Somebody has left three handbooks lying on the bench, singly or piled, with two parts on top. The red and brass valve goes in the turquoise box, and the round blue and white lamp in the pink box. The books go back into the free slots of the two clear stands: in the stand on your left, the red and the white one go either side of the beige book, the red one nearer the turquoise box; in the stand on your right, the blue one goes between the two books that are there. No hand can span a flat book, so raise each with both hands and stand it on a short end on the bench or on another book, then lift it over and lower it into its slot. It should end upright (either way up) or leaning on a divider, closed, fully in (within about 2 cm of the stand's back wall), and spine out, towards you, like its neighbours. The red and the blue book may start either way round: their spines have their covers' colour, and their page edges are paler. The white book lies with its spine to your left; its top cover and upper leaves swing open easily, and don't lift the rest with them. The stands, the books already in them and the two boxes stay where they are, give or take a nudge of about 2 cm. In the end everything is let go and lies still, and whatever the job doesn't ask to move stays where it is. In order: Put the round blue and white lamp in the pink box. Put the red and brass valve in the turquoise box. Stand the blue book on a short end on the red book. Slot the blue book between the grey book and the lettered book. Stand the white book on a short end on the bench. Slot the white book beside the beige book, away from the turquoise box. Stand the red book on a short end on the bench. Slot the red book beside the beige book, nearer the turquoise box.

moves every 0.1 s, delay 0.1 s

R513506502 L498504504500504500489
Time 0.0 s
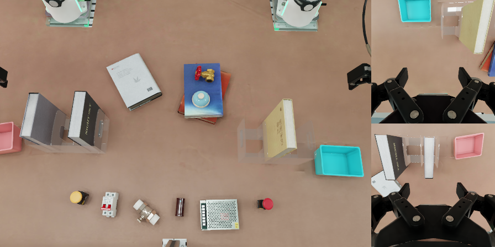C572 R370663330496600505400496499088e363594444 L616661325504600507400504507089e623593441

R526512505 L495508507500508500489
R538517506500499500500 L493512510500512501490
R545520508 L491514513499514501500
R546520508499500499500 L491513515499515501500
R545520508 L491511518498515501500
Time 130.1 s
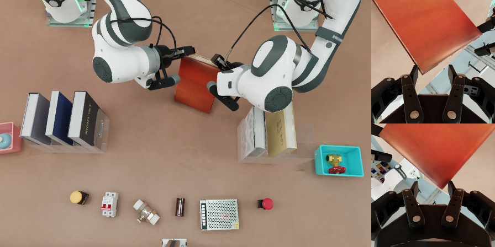C572 R501707383563559551426565516059e391608427 L527707370472569567429438534057e606609415

R507484457498503500500 L472488479504501499500
R505486458 L473490478504500499500
R504488458 L474492478504500499500
R504490460 L475494478504501498500
R506492468 L478496485503501498500
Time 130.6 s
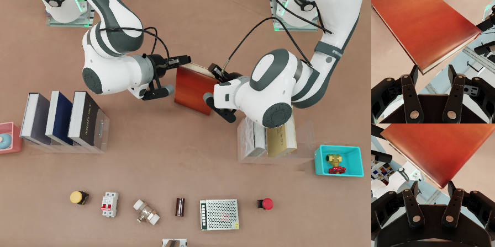C572 R497705372564559549426565516059e390610423 L523704360471568567430437533057e605616408

R506494471 L479498487503501497500
R506495474 L481499489502501497500
R506495475 L482500490502500497500
R508495480 L483500494502500497500
R508496481 L485500496502500497500
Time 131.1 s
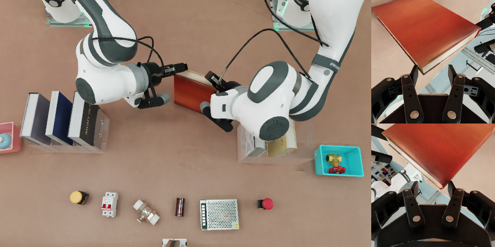C572 R494704366564559549427566517059e389612420 L521703353471567568430436533057e603623403

R508496483 L486501497502500497500
R507496482 L486501496502500497500
R507497483 L487501497501500496500
R507497483 L487501497501500496500
R507497483 L487501497501501496500
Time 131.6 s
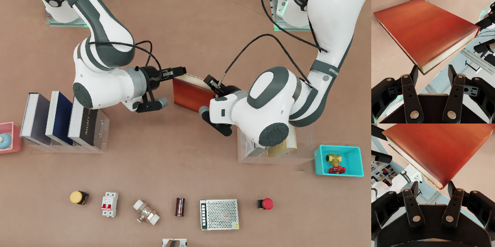C572 R493704363564559549427566517059e389614419 L520703350470567568431436533057e602626401

R508497486 L488501500502501496500
R508496488 L489501501502501496500
R509496489 L489500503502500496500
R509496490 L490501504501500496500
R509496491 L490501504501500496500
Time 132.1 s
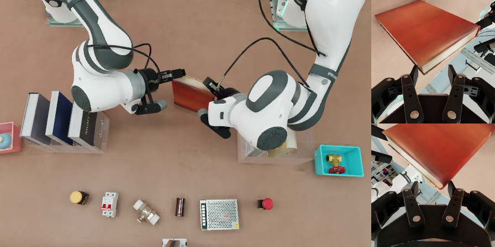C572 R493704361564559549427566517059e389614418 L519703349471566569431436533057e601629399

R509496491 L490501504501500496500
R509496491 L490501504501500496500
R509496491 L490501504501500496500
R509496491 L490501504501500496500
R509496491 L490501504501500496500
R509496491 L490501504501500496500
R509496491 L490501504501500496500
R509496491 L490501504501500496500
R503496493 L496500502501500496500
R497495496 L502500499501500496500
R488494500 L511499495501500496500
R478493504 L521498491501500496500
R474483508498501503500 L521488491501497495500
R470473514498501504500 L521479492500495493500
R464472524494501507500 L516480495499488489518
R459476533491501510500 L512482499499481485518
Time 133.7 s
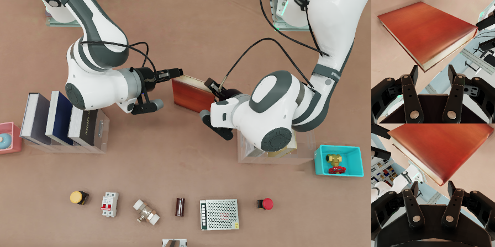C572 R490701360565559547428567516059e387612420 L520701347470567568430436532057e601628400

R453483540488501514500 L508487503498476483517
R449489544486501516500 L507493506497474482500
R449492546485502517500 L508497509497473481500
R448493545485503517500 L509499511497473481500
R448493544486503517500 L509499511497472481500
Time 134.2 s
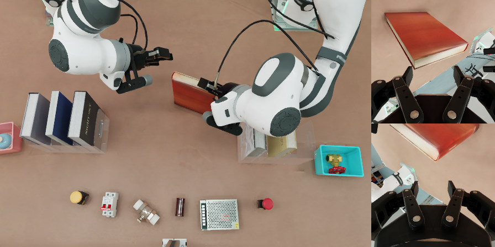C572 R481694369559572537422562506059e381600436 L516697345463574557416448513074e603619406

R448493543486503517500 L510500511496472481500
R448493541486504516500 L510500510496472482500
R449493540486504516500 L510500510496472482500
R448493540485504516500 L510500510497472482500
R448493539485504516500 L510501509497472482500
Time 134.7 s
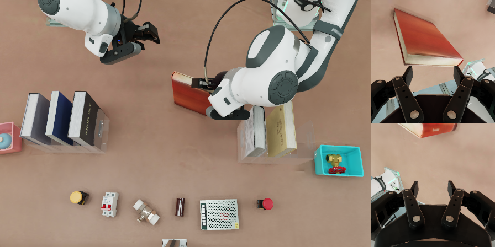C572 R470690381549585522414550497059e372592456 L512697347461583541408463487074e603609417

R457496530489504512500 L514501506497480486500
R466499521493504509500 L516503505496480485500
R474503511496504506500 L517503503496479483500
R478506504498503506500 L516504502495476481500
R482507502499503506500 L514503503495475480500
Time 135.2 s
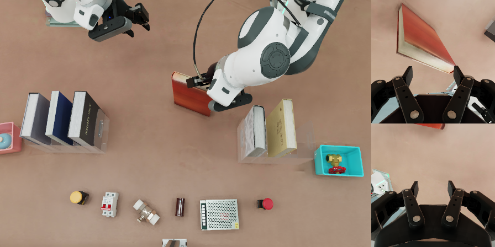C572 R463687389543590512410544493059e365590471 L509697349463588529411475463074e602605424

R483506502499503506500 L512502504494474481500
R483505502499503505500 L513501503494474481500
R484505502499503505500 L514501502494473481500
R484505502499503505500 L514501501494473481500
R484505502499503505500 L514500500493473481500
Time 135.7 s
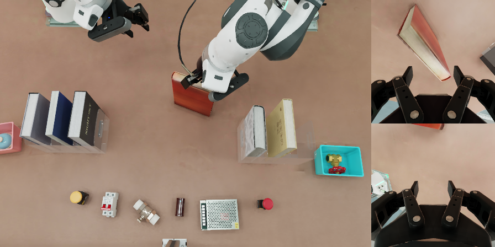C572 R462687389542590512410543493059e365590471 L506697351472595516423488438074e599603429

R484505502499503505500 L513500499493473481500
R484505502500503505500 L512499498493473482500
R484504503500502505500 L511498497493474482500
R484504503500502505500 L512497493494481486500
R484504503500502505500 L512497491495482486500
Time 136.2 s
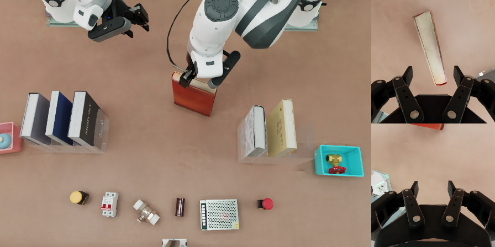C572 R462687389543590512410543494059e365590471 L504698354486599505444497417074e596602432

R484504503500502505500 L513499490495481485500
R484504503500502505500 L514503488496484487500
R485503503500502505500 L512507488496489490500
R488501503500502503500 L512507487497494492500
R491499503 L515506485497496493500
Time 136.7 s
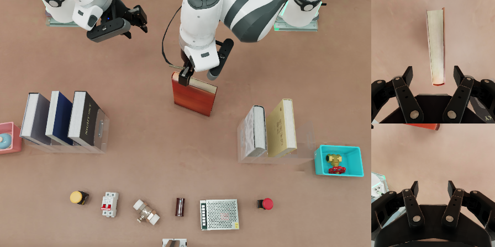C572 R460689389540591511409540494059e365590471 L503698356494600502457499410074e594603433

R493498502 L515503484497496493500
R493498502 L514500485497496494500
R494498501 L513499486497497494500
R494498501 L513499487497497494500
R494498501 L514500487497497494500
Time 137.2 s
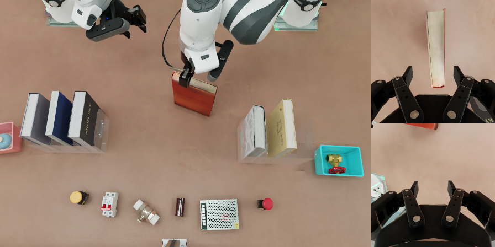C572 R460689390539591511408540495059e364590472 L503699355494600502458499409074e593603433

R494498501 L514500487497497494500
R494498501 L514500487497497494500
R495498501 L514500487497497494500
R496498501 L514500487497497494500
R498498501 L512500489498497494500
L507500493498498496500
L502501497
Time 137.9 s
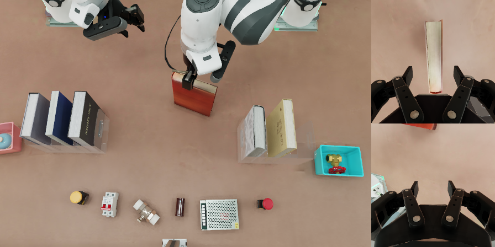C572 R458688390539592510408540495059e364590473 L506699353498600500460499408074e593604432

L501501499
hold
hold
hold
hold
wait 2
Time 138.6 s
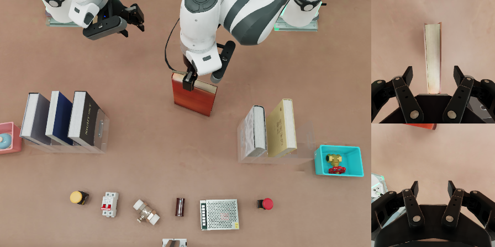C572 R458688390539592510408539495059e364590473 L506699352499600499460499408074e593604432

hold
L499513501
L498526501501499500500
L497537501
L495544500500498500500
L496538499
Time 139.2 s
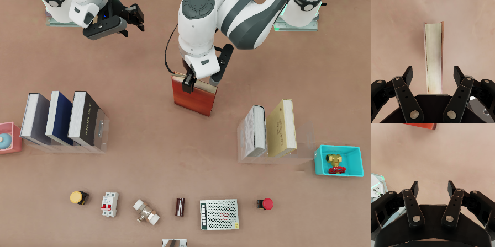C572 R458688390539592510408539495059e364590473 L506705352501600500461500408074e591605431

L498528500
L500514500
L501504500
L502499500498500502460
L502498501498500502460
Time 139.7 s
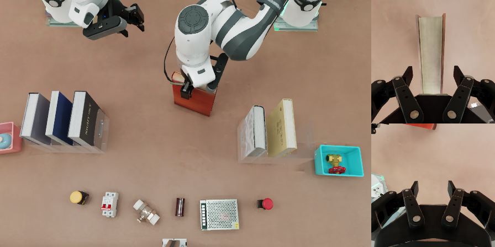C572 R458688390539592510408539495059e364590473 L505714352502600501462501407074e588608428

L502498501498500502460
L502498502499500502460
L502499502499500502460
L502499502499500502467
L502499502499500502468
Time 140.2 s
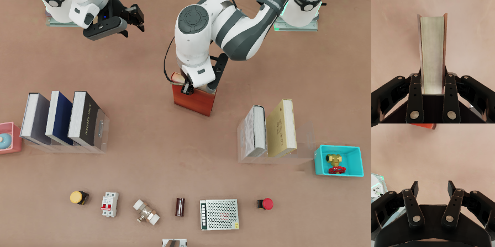C572 R458689390539592511408539495059e364590473 L505714352501600500462501407033e588608428

L502499502499500502468
L502499502
L502499502
L502499502
L502499502
L504484501
L506470501
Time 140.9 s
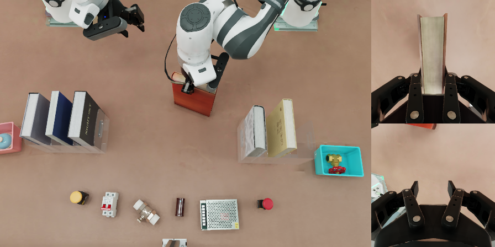C572 R458689390539592511408539495059e364590473 L505714352500600499462499408033e589607429

L518467507500504500490
L528465514500508500490
L540469522501513500490
L547474527501515500490
L550479528501517500490
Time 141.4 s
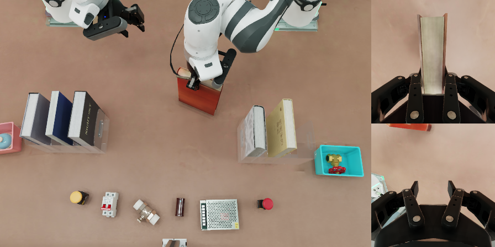C572 R458688390539592511408539495059e364590473 L511710354501600499456499410033e594603433

L549482528501517501490
L547483526501517502490
L545483525501517502490
L544482523501518503490
L544482521501518503490
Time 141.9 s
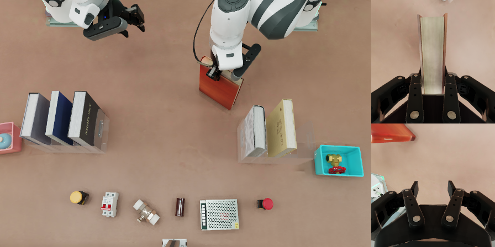C572 R458688390539592511408539495059e364590473 L530710362503600499438501421033e605596442

L544481518501518504490
L544481516501518504490
L544481513501518504490
L544481511500518504490
L543480508500518504490
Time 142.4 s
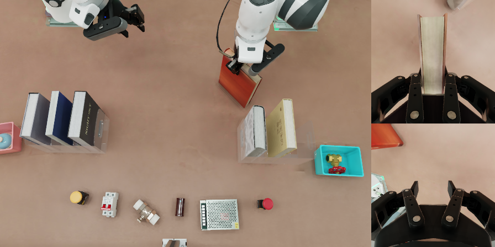C572 R458688390539592511408539495059e364590473 L548710367503600500422502437033e614592451

L543480506500518504490
L542480503500518504490
L542480500500519504490
L542480496500519503490
L542480493499519503490
